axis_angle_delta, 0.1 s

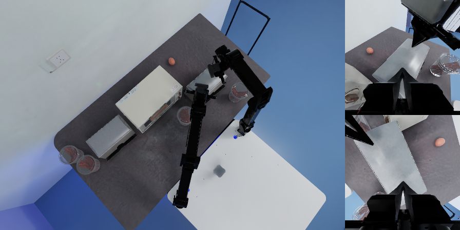R 366 -376 193, 24 14 -96, 86 -49 14, 0. L 353 -261 200, 38 -73 -57, -87 -49 4, 0. Camera 154 203 1314, 18 -19 -96, -72 -69 0

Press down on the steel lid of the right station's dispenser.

right position: 0.2 -2.8 -0.1; rotation: -0.91 0.02 -0.40 7.2
left position: 1.9 1.7 -0.6; rotation: 0.49 -0.19 0.85 5.0
